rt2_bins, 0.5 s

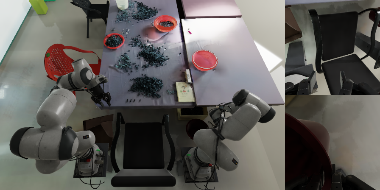R 231 -597 260, -15 35 -93, -50 -83 -23, 16. L 282 265 771, -38 -35 -86, 0 -93 37, 52. Camera -169 -19 1756, 48 3 -88, 4 -100 -1

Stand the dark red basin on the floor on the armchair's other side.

0 128 130 103 129 128 124 255 128 128 128 128 128 128 107
